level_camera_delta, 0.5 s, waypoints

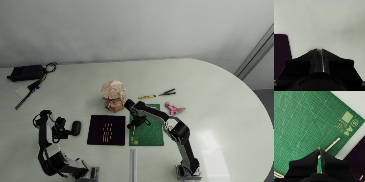R -9 959 381, -3 100 0, -82 -2 -57, 3. L -454 919 287, 0 100 -1, -100 0 0, 12. Camera 1015, -2 83 56, 100 2 0

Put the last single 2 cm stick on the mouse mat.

R353505424499554504497 L500500500500500500501
